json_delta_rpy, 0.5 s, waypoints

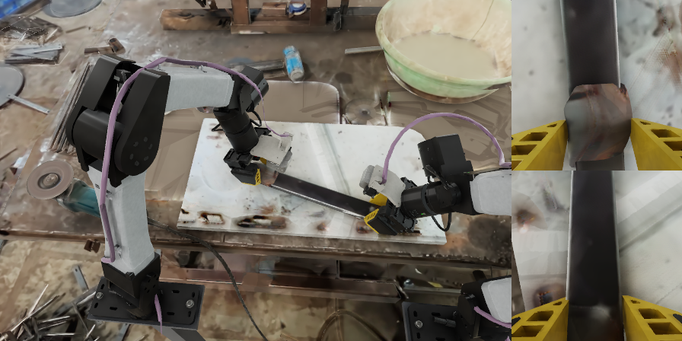R 216 -142 30, 21 61 -77, 95 -31 1, 37. L 294 97 44, -12 -31 -94, -93 37 0, 48. Camera -163 18 703, 57 11 -82, 10 -99 -7

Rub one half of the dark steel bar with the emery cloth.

{"right": {"position": {"x": -2.3, "y": -3.5, "z": -2.8}, "rotation": {"roll": -1.8, "pitch": 0.5, "yaw": -0.1}, "grip": 0.00}, "left": {"position": {"x": -28.8, "y": -69.5, "z": -17.3}, "rotation": {"roll": 1.5, "pitch": 1.4, "yaw": 2.9}, "grip": 0.04}}
